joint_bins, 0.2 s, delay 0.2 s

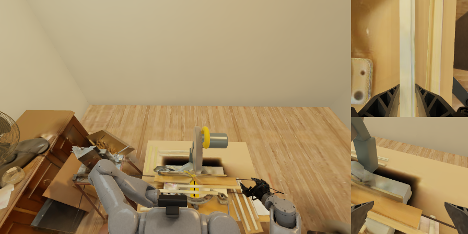R joints 14 57 -8 -127 53 33 49, 249 -419 299, 76 25 -60, 33 -94 2, 78. L joints -1 -48 54 -136 -73 38 21, 148 82 29, 0 -24 -97, -100 -6 2, 16. Camera -80 -26 1239, 66 4 -75, 3 -100 -2

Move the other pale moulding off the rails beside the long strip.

128 128 128 128 128 128 128 255 131 128 129 129 130 125 131 0
